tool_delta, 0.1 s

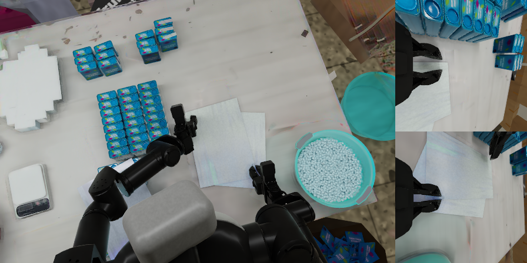R 246 1316 117, -12 83 55, 98 0 21, 9. L -49 1310 339, 2 81 59, 97 -16 18, 31. Camera 1335, 0 98 21, 100 0 0

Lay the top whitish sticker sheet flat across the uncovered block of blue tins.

R500500500500500500491 L495500505500500500501
